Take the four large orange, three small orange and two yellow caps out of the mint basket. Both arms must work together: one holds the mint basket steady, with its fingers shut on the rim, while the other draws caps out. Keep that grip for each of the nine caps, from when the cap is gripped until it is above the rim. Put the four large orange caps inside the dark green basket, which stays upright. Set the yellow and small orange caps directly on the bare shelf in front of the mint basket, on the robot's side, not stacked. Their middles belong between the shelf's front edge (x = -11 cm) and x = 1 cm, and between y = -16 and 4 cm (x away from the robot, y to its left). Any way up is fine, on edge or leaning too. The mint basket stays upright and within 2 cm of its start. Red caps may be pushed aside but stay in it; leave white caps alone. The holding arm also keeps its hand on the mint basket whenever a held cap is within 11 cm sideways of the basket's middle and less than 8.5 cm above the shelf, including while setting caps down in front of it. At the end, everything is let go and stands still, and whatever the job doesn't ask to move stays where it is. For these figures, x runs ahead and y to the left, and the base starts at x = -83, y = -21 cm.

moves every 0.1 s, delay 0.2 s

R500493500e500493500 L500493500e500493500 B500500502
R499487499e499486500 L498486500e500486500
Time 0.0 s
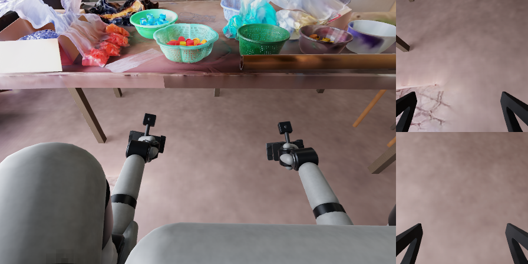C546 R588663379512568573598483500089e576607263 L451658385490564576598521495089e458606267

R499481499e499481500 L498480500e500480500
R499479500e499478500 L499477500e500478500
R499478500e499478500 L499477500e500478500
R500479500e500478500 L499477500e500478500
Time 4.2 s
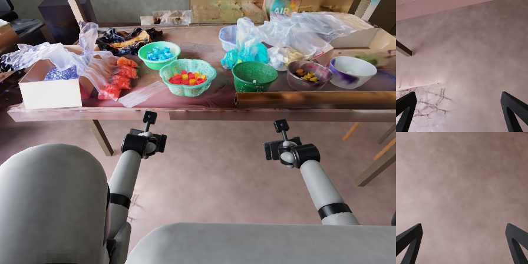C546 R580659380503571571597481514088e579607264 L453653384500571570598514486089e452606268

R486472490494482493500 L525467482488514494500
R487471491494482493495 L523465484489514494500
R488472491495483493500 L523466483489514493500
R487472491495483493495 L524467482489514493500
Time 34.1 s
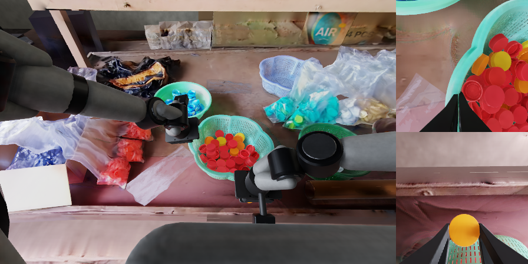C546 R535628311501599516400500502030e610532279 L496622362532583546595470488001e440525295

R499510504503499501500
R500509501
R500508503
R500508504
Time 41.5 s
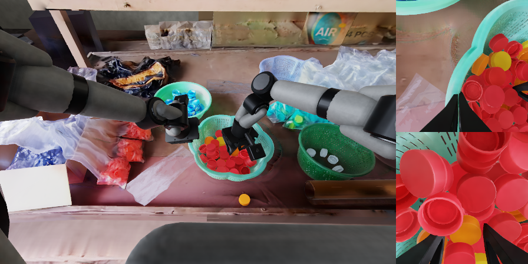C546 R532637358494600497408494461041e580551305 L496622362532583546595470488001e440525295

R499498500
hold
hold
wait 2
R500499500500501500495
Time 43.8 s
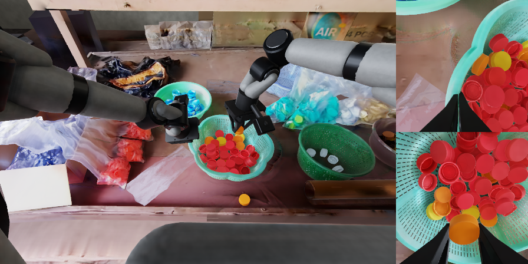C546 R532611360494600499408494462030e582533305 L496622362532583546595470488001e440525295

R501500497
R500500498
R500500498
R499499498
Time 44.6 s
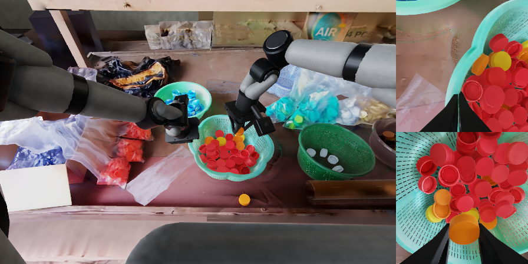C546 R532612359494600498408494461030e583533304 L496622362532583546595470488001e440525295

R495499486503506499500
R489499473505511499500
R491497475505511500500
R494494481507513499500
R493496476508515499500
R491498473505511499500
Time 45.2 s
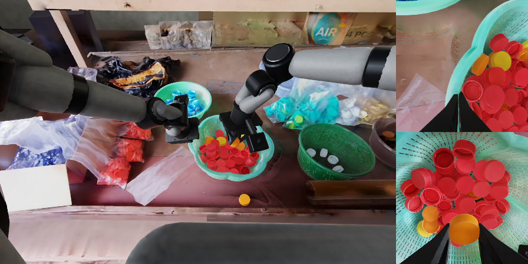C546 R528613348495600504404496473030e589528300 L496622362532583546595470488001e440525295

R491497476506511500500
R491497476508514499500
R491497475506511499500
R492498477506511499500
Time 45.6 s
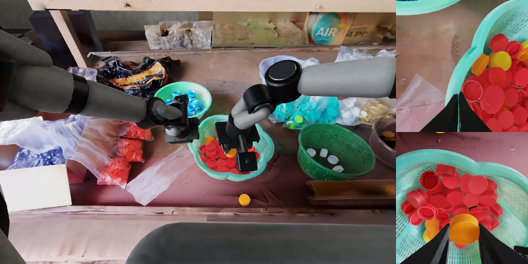C546 R524612337498599513400499490030e595524294 L496622362532583546595470488001e440525295

R490497476508514499500
R490497476507511499500
R489500477507510500500
R488504477509513499500
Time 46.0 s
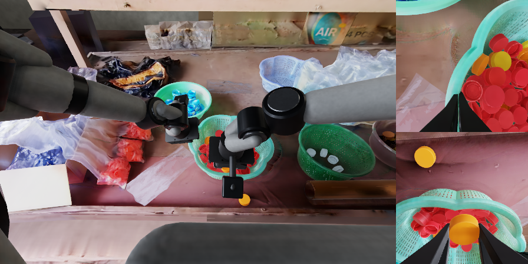C546 R520613325502598520400501507030e597524292 L496622362532583546595470488001e440525295

R488504476506509500500
R488515485506504501500
R493526498509505500500
R496534496508505498500
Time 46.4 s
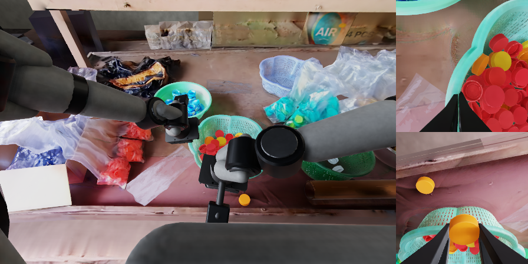C546 R516615315507596528402501522030e594527294 L496622362532583546595470488001e440525295

R495529500506502499500
R495524506505500500500
R498520509504500500500
R499516508503500501500
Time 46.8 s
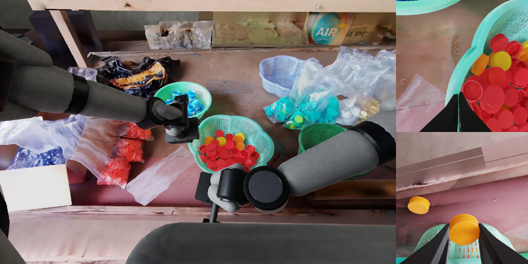C546 R516628313511593535404501526030e588536299 L496622362532583546595470488001e440525295

R497512506503500501500
R498509507503500501500e493504503
R498507506
R498505507
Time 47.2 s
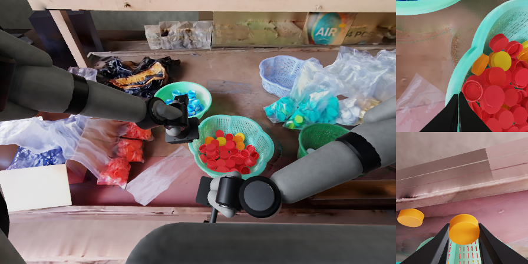C546 R516634315511592537404501526030e586541300 L496622362532583546595470488001e440525295

R500506506
R499506505
R499506505
R499505505
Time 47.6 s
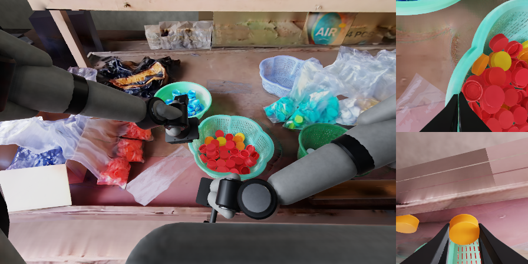C546 R516637317511592538403501526030e585542300 L496622362532583546595470488001e440525295

R499502504501501501516
R498500503501500501516
R498499503501500500510
R498499503
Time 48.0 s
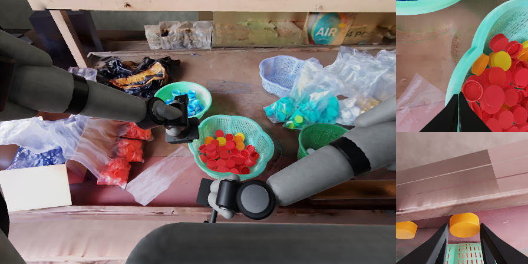C546 R517639317511592538404501527039e585543300 L496622362532583546595470488001e440525295

R499499504
R500499504
R500499503
R499499501
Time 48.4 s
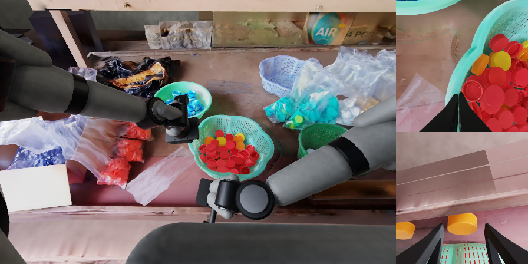C546 R516639317511592539404500526044e585543300 L496622362532583546595470488001e440525295

R499499501
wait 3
R498477495
R496456489
R494442490
R500443498
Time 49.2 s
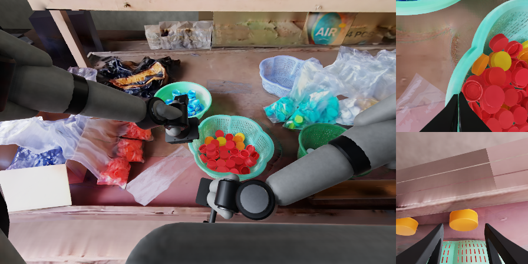C546 R515635316511592539403501526044e585541300 L496622362532583546595470488001e440525295

R511455517500502499500
R516467531499502500500
R521484540499503500500
R520495536499503499500
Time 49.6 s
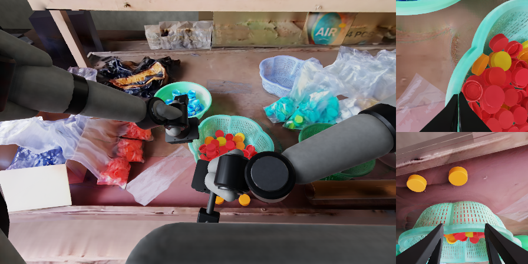C546 R515615318510592538404500527044e589528297 L496622362532583546595470488001e440525295

R517500532e505492495
R515500531499502500500
R515499533499502501500
R515498534499502501500
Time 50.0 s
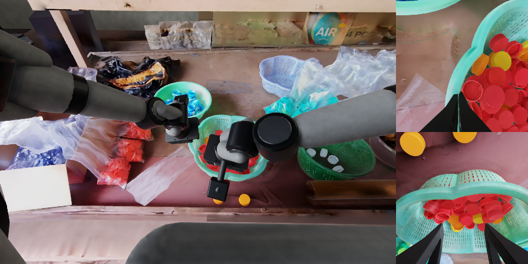C546 R522613332512592537405500530044e594524294 L496622362532583546595470488001e440525295

R515500532499502500500
R514500531499502500500
R513499531499502501500
R513504531
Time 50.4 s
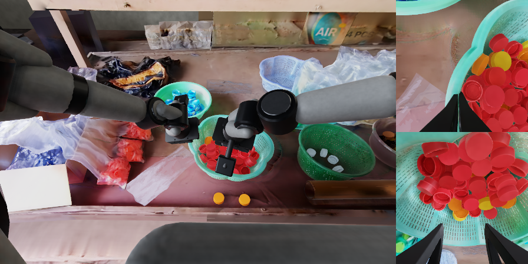C546 R528612347513592537406500533044e595524294 L496622362532583546595470488001e440525295

R512509529498501501500
R510511525498501500500
R503506514
R500509507
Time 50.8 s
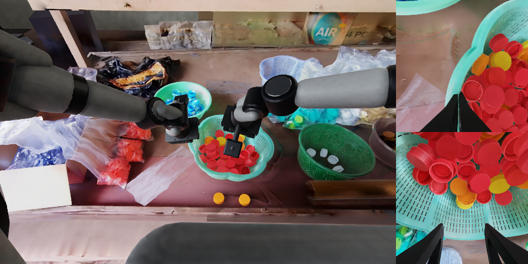C546 R535614361515592536407500537044e594526295 L496622362532583546595470488001e440525295

R499513506
R500514507
R500511506
R499507504
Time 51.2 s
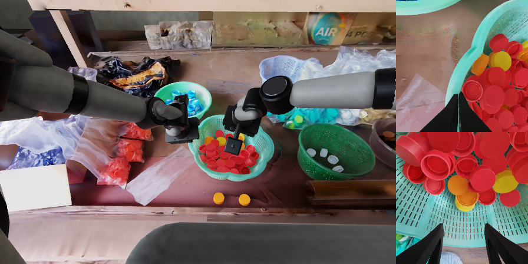C546 R536619364515593535407501538044e592530297 L496622362532583546595470488001e440525295

R499505504500499501500
R500505504
R499505504
R499505503
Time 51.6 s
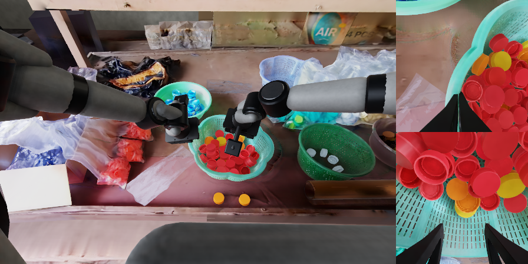C546 R537622366514593534408500538044e592532298 L496622362532583546595470488001e440525295

R498504503
R499501502
hold
R498498500
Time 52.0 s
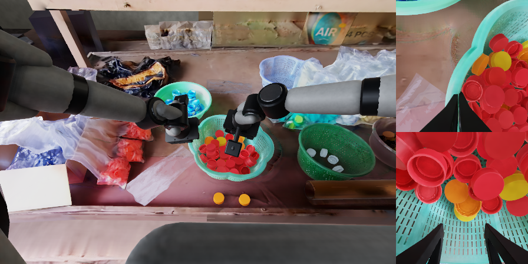C546 R537625367514593534408500538044e591534299 L496622362532583546595470488001e440525295

R498498501
R498498501
R499498500
hold
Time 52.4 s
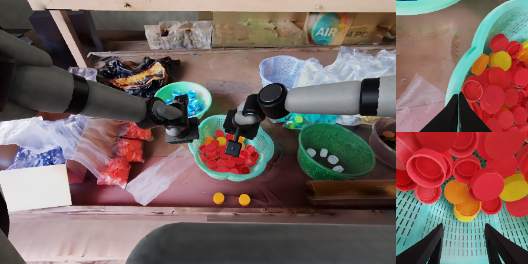C546 R537625367514593535407500538044e591534299 L496622362532583546595470488001e440525295

hold
R499508503
R498515506
R498517505499501500500
R498513503
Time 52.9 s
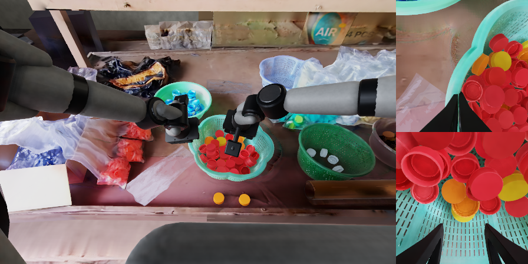C546 R537626369514593535407500537044e590535299 L496622362532583546595470488001e440525295

R499509504
R501508504
R501508503
R500504502
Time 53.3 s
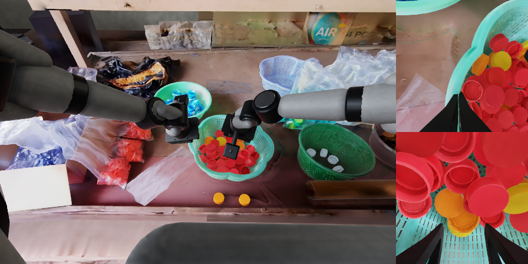C546 R537632370514593534407500538044e588539301 L496622362532583546595470488001e440525295

R500504502
R500504503
R501506503
R500504502
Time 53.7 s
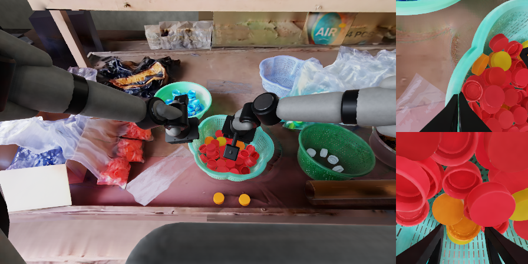C546 R537634371514593534407500537044e587540301 L496622362532583546595470488001e440525295

hold
hold
hold
hold
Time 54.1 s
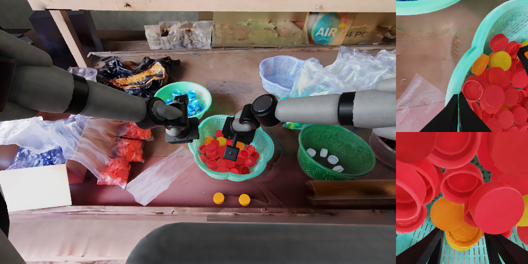C546 R538636372514593534407500537044e587542302 L496622362532583546595470488001e440525295

hold
R500499500500500500495
R500499500500500500495
R500499500500500500492
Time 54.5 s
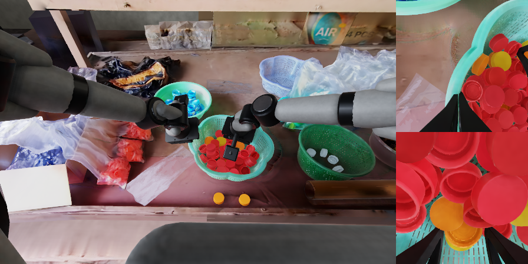C546 R537636372514593534407500538043e587542302 L496622362532583546595470488001e440525295

R501499500500500500492
R500499500500500500492
R500499500500500500492
R500499500500500500495
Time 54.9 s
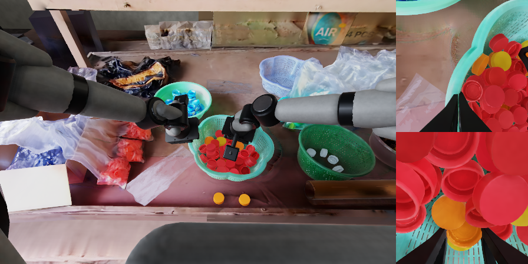C546 R537636372514593534407500537035e587542302 L496622362532583546595470488001e440525295

R500499500500500500495
R498488496500500500506
R496477492
R494462489
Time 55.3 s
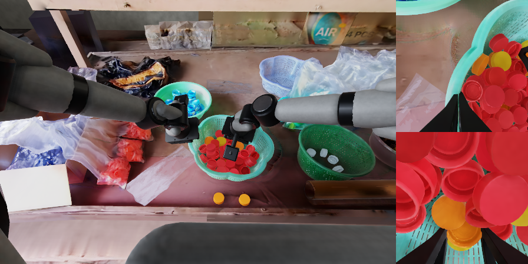C546 R537636372514593534407500537035e587541301 L496622362532583546595470488001e440525295

R498453491
R501450492
R500450491
R500468495
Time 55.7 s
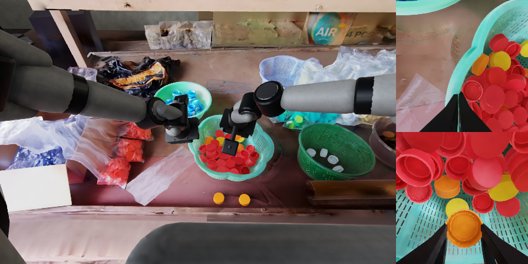C546 R534622368513593534407500536035e590533299 L496622362532583546595470488001e440525295

R501487499
R502500497
R503502495
R502501496
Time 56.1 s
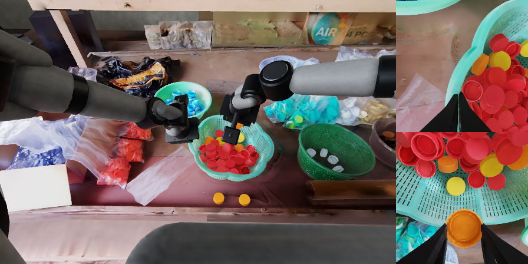C546 R533611367513592536407499536035e592527297 L496622362532583546595470488001e440525295

R502501496
R502500498
hold
hold
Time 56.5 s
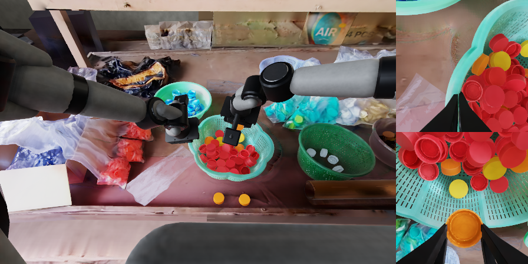C546 R534611367513593535407500536035e592527297 L496622362532583546595470488001e440525295

hold
hold
R513487493497501501500
R527475486494502503500
R540478490494502503500
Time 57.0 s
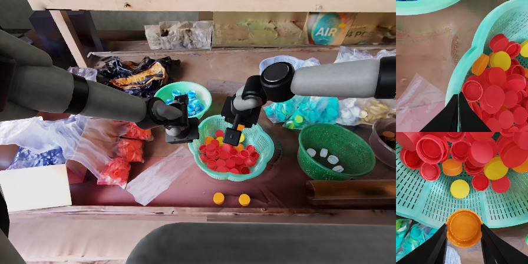C546 R535611365513593533407500537035e593526296 L496622362532583546595470488001e440525295

R542487497495503503500
R538497494494502503500
R523500496496501502500
R525499498496502502500
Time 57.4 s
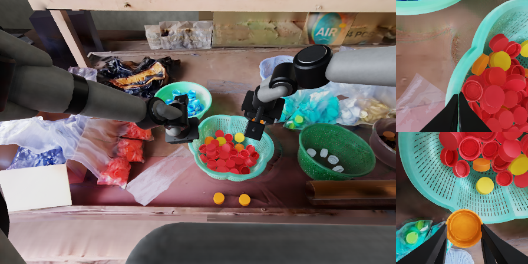C546 R548605361510596525408499540035e600520289 L496622362532583546595470488001e440525295

R529498496495501504500
R537498495494502504500
R529499498497503502500
R524499497496502502500
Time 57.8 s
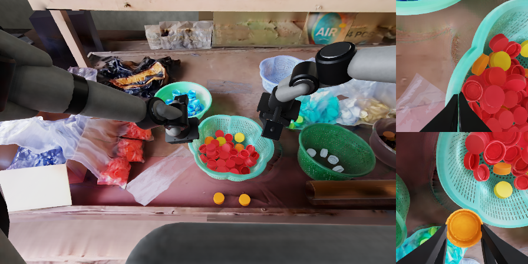C546 R558606358507598517409499541035e603519285 L496622362532583546595470488001e440525295

R526498495495501503500
R536498495494502504500
R528499498497502502500
R525499497496502502500
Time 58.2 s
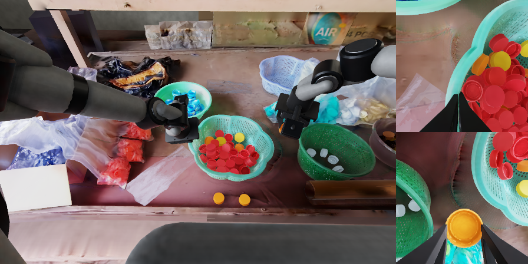C546 R569606356504599510410499543035e606518281 L496622362532583546595470488001e440525295

R527499495495501504500
R537498495494502504500
R526499496496502502500
R524499495496502502500
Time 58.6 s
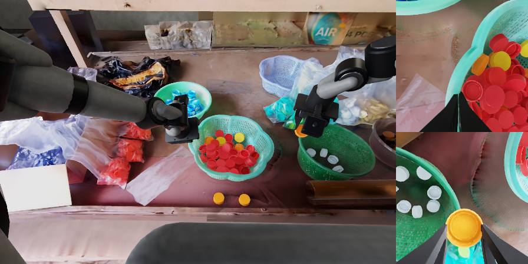C546 R581605354501600503411499545035e608519279 L496622362532583546595470488001e440525295

R527498494495501503500
R533499495494502503500
R525500495496502502500
R517503495497501502500e504508501
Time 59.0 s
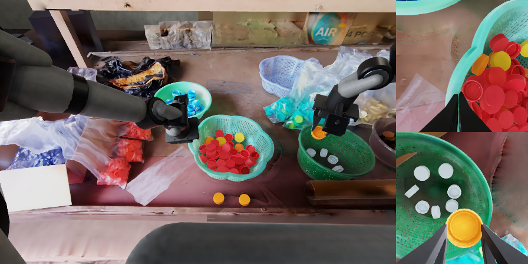C546 R592605352497600497412499548035e609520279 L496622362532583546595470488001e440525295

R514505496497500502500
R515507495496501501500
R514507495497501500500
R509503497498500501500
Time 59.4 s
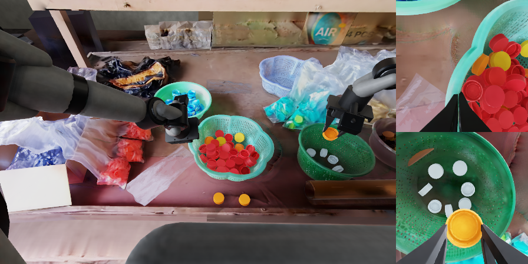C546 R600606350495600493413499550035e610523279 L496622362532583546595470488001e440525295

R506501499
R507501499499500501500
R506503498
R508502499499500501500
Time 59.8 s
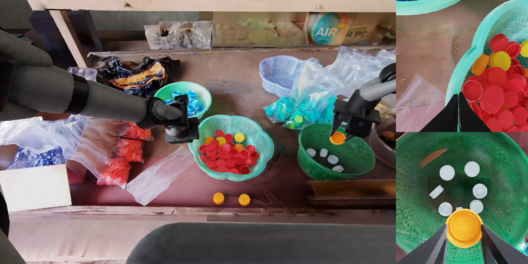C546 R604608349494599490414500551035e610524280 L496622362532583546595470488001e440525295

R505501499
R504501500
hold
hold
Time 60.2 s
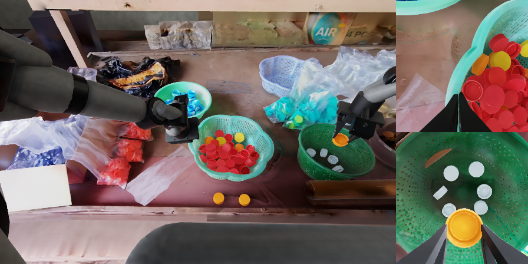C546 R606609348492599489415499552035e610525281 L496622362532583546595470488001e440525295

hold
hold
hold
hold
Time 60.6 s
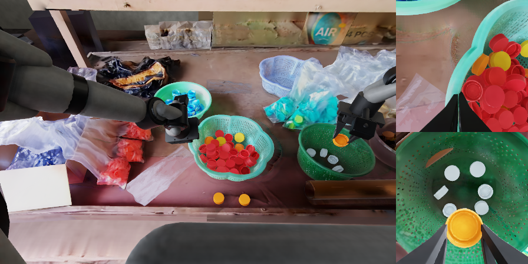C546 R606609348493599488414500551035e610525281 L496622362532583546595470488001e440525295

hold
R498508498499507500500
R497517496498515501500
R494523494498519502500
R495522493499518502500
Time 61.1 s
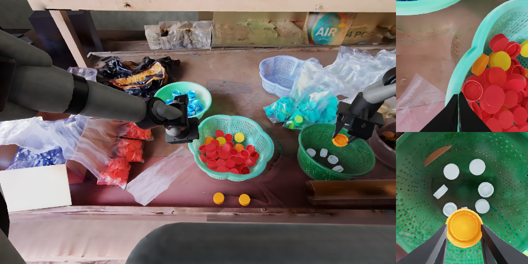C546 R606611348492599489417500556035e610526281 L496622362532583546595470488001e440525295

R496522494499518501500
R495524494499519501500
R494525494499513502500
R495521495499506502500
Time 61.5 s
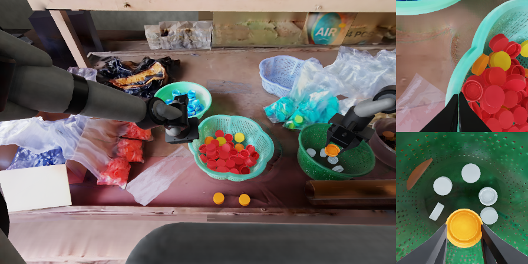C546 R604621347488599490434500575035e611528279 L496622362532583546595470488001e440525295

R497517498499504501500
R498513499500504500500
R498511498
R499508498
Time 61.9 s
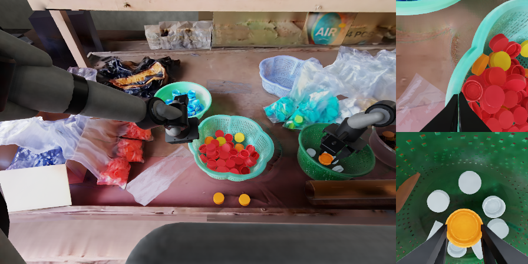C546 R603629345485598490442499581035e612530279 L496622362532583546595470488001e440525295

R499507498
R498507499
R499508499
R501508499
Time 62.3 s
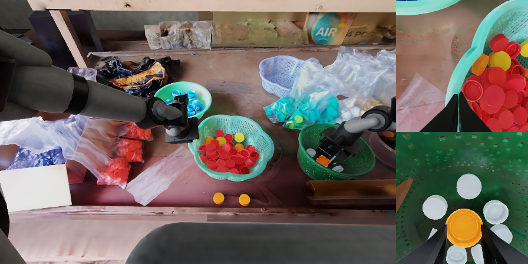C546 R602632345485598491443499582035e612532279 L496622362532583546595470488001e440525295

R501506499
R501503499499501499514
R501501500500501499511
R501500500500501499506
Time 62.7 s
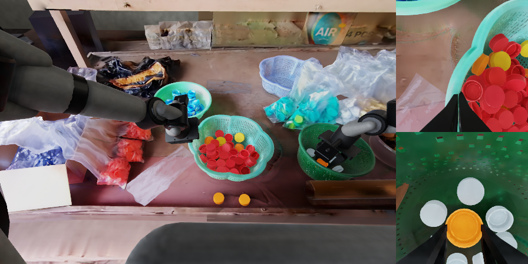C546 R602635344485598490443499582037e611534280 L496622362532583546595470488001e440525295

hold
hold
R502499499
hold
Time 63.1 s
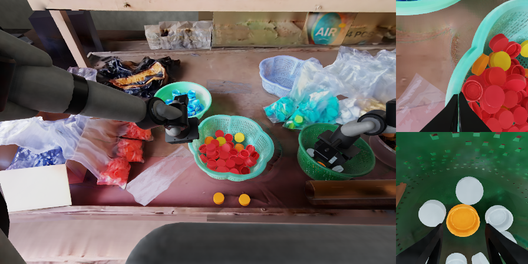C546 R602635345485598491443499582045e611534280 L496622362532583546595470488001e440525295

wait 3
R501476502
R503453503
R500437507501502500500
R497436509502503499500
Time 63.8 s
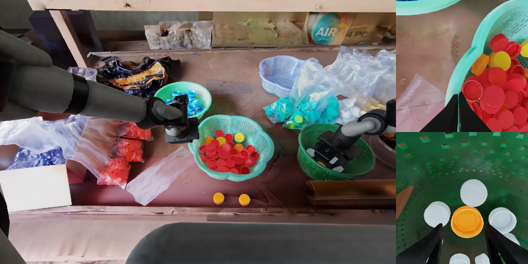C546 R602632343486598489443502582045e612531279 L496622362532583546595470488001e440525295

R482458508501507498500
R471476508501512497500
R468488505501511497500
R465491507501510497495
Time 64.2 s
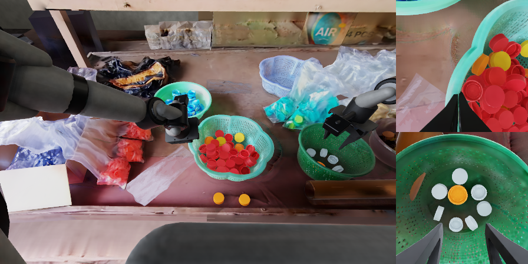C546 R600612347489599492451501587045e612520273 L496622362532583546595470488001e440525295

R465493511502512496495
R465496508501510497495
R463497507501510498495
R463497509501512497500
